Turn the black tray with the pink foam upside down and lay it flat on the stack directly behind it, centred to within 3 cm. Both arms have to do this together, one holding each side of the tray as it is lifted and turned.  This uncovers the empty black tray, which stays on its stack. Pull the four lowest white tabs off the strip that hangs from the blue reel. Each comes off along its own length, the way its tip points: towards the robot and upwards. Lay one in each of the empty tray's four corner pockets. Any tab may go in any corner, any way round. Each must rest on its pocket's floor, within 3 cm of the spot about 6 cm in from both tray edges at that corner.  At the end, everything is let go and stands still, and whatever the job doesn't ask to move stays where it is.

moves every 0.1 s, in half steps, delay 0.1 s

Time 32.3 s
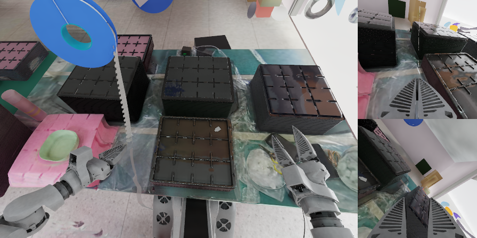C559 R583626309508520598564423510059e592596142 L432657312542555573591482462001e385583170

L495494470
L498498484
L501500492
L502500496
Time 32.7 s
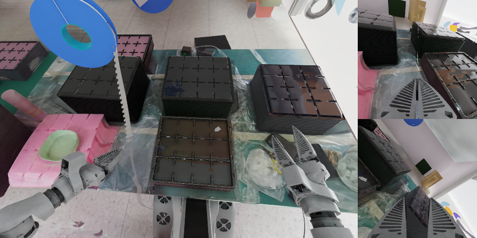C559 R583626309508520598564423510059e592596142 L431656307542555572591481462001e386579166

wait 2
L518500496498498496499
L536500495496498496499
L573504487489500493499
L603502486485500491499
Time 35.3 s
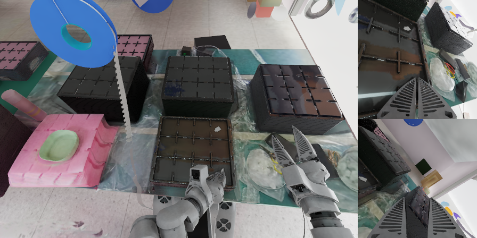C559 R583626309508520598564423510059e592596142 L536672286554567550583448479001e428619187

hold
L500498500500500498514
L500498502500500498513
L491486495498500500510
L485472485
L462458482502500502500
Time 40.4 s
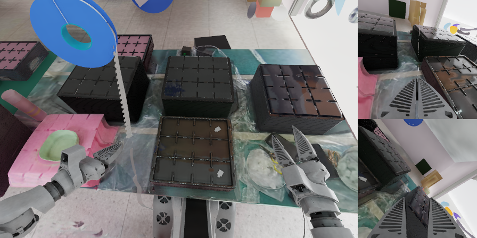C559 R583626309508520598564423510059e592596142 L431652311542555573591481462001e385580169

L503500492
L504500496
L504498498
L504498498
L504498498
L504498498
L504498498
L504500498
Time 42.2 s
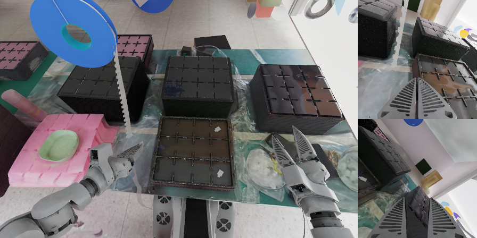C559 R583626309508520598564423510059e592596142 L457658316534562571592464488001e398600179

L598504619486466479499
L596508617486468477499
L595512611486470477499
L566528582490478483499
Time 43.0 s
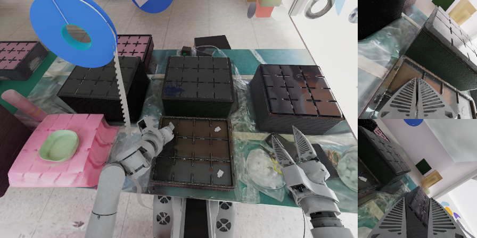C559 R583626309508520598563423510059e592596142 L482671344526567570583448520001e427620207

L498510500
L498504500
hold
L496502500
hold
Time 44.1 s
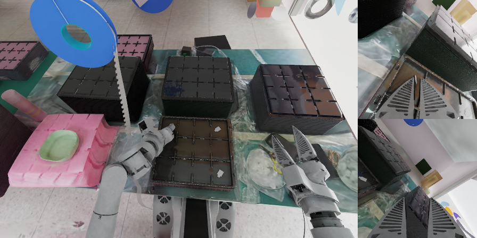C559 R583626309508520598563423510059e592596142 L482671343525567570583448520012e426620207

L476452460502504502500
L464440441505510506500
L434442422511522515517e434476422
L413448410518532522517e396450403
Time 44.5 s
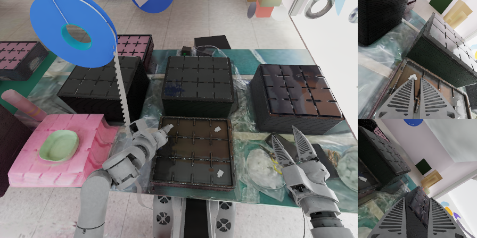C559 R583626309508520598563423510059e592596142 L473659334527564572586450511021e418616196

L408456402520536524509
L408460398519538526500
L401472411517536527500
L401480427516534525500
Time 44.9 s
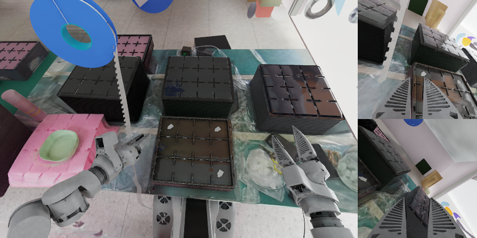C559 R583626309508520598563423510059e592596142 L452647317536557574592466482029e397600177

L405500457512528519500
L410516481509524515500
L439524512507514511500
L475532531503508506500
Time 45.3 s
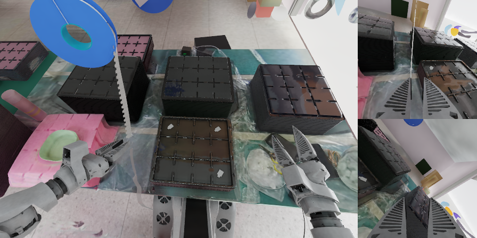C559 R583626309508520598563423510059e592596142 L436647313541555572591478465029e387584170

L504526538
L510516541
L512512537
L509510535
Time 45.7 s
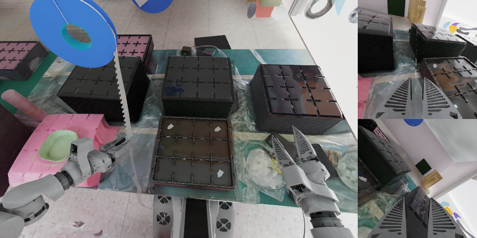C559 R583626309508520598563423510059e592596142 L436654318543556571590479462029e385585176

L504504524
L497496512
L497496506
L498498504
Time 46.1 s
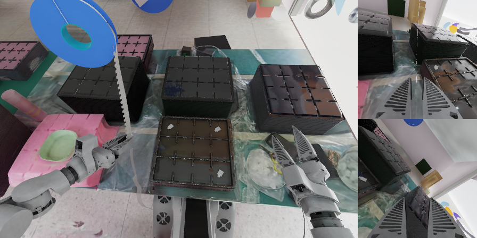C559 R583626309508520598563423510059e592596142 L437655322543555572590480462029e385587180

L496498504
L498498504
L498498504
L498498504
L498498504
L498498504
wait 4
L500498500500500500471
L500498500500500500471
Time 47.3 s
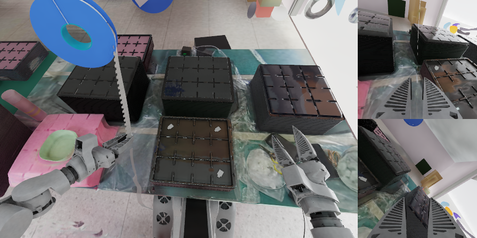C559 R583626309508520598563423510059e592596142 L437655322542555572590480462009e385587180

L500500500500500500491
hold
L493490489
L488482475
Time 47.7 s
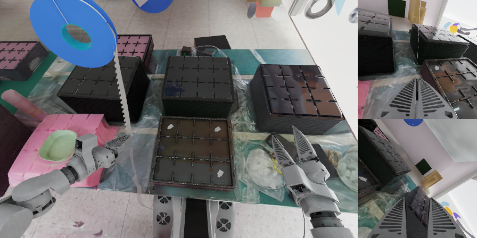C559 R583626309508520598563423510059e592596142 L437654322542555572590480462001e385586178

L480472462
L483472447
L488486455
L497498468
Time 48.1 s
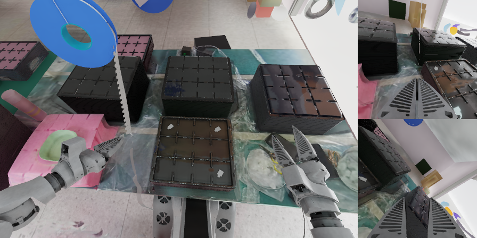C559 R583626309508520598563423510059e592596142 L432648315542555573591481462001e384582172

L500500482
L503502490
L503502492
L503502494
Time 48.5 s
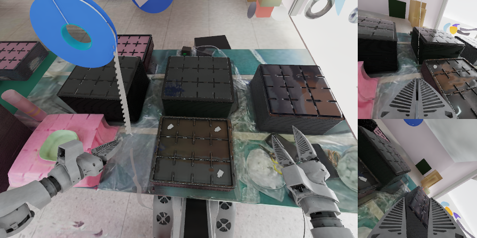C559 R583626309508520598563423510059e592596142 L432648313542555572590481462001e385581170

L503502494
L503500494
L503500494
L503502494
L503502494
L503502494
L503502494
L503502494
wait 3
L520500498498498498499
L538500496496494496499
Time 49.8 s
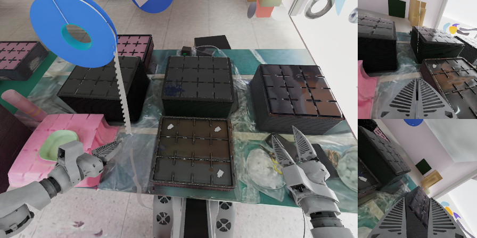C559 R583626309508520598563423510059e592596142 L433648313542556572591480463001e386583170

L577506487489488491499
L608510476483484486499
L620524456478480480499
L619536442476476476499
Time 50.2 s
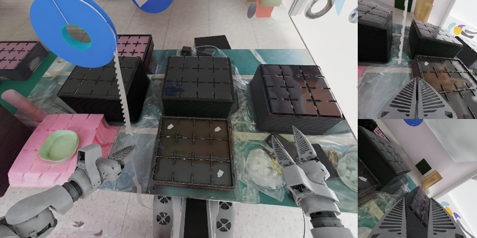C559 R583626309508520598563423510059e592596142 L453652306540561569591467477001e393591168

L614544435473474474499
L608546435471474475499
L574556457480480482499
L544562476489488489499
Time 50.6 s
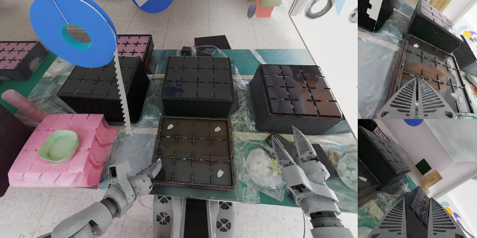C559 R583626309508520598563423510059e592596142 L473662294539566564587451497001e407602163

L515558489495492494499e507500491
L504544498
L496524500
L496508500
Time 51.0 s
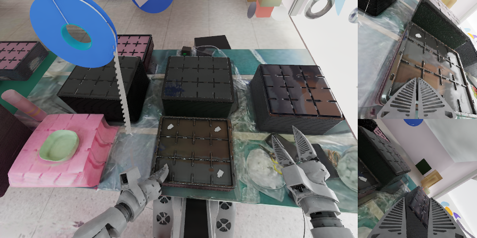C559 R583626309508520598563423510059e592596142 L477671291539567563585448502001e411603161

hold
L498502502
L498502502
L496502502
L498502502
L498502502
L498502502
L498502502
L498502502
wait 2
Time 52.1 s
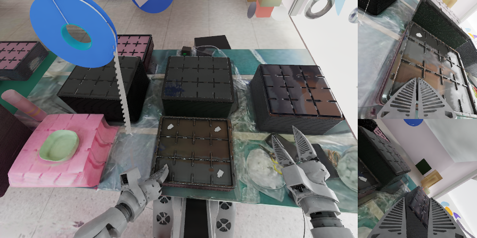C559 R583626309508520598563423510059e592596142 L477672291539567563585448502001e410603161

L498500500498500500514
L498500500498500500513
L493486493500500500510
L491474485
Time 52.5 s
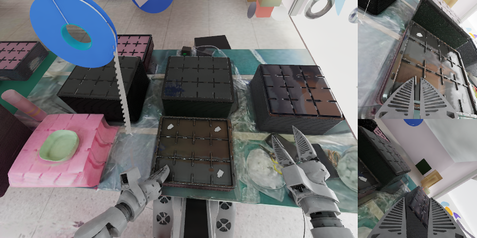C559 R583626309508520598563423510059e592596142 L476671291539567563585448503013e410602160

L482454476503502506500
L471438475507502511500
L465434495518506524540
L459438514526508538540
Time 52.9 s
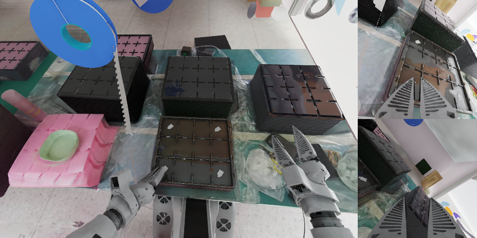C559 R583626309508520598563423510059e592596142 L470660289533566568590457498032e407597156

L464434526528508538527
L464436528528508538511
L474454521521506528505
L487470511512506517500
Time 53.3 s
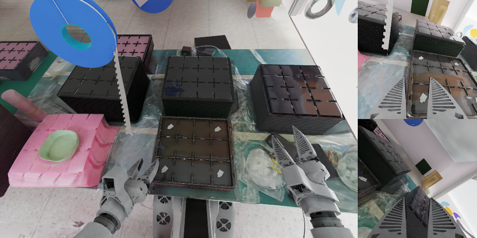C559 R583626309508520598563423510059e592596142 L462648295520559578598483488058e401592156

L494486505505502508500
L496494502
Le490494503
Le490494503
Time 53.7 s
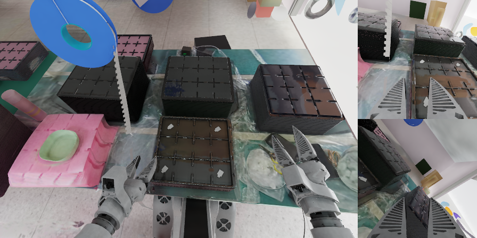C559 R583626309508520598563423510059e592596142 L461646295519558579598486487058e399591157

hold
hold
hold
hold
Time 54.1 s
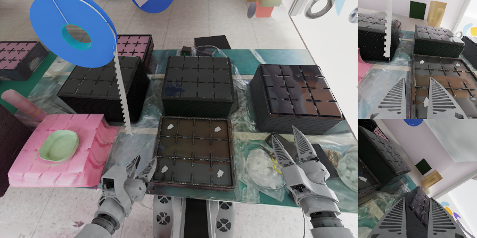C559 R583626309508520598563423510059e592596142 L461646295519558579598486487058e398590158

hold
hold
hold
hold
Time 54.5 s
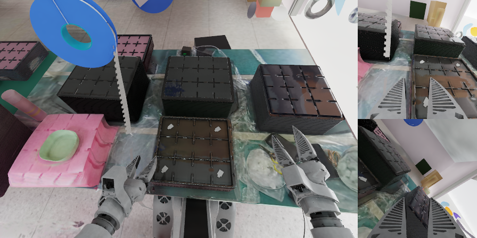C559 R583626309508520598563423510059e592596142 L461646295519558579598486487058e398590158

hold
hold
hold
hold
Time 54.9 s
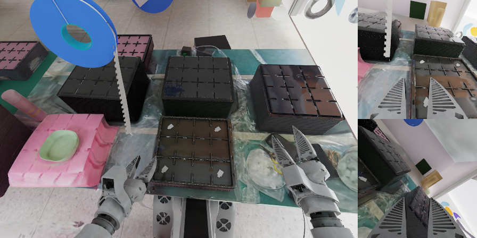C559 R583626309508520598563423510059e592596142 L461646295519558579598486487058e398590158

hold
hold
hold
hold
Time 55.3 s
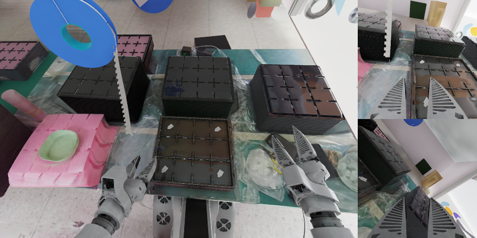C559 R583626309508520598563423510059e592596142 L461646295519558579598486487058e398590158

done
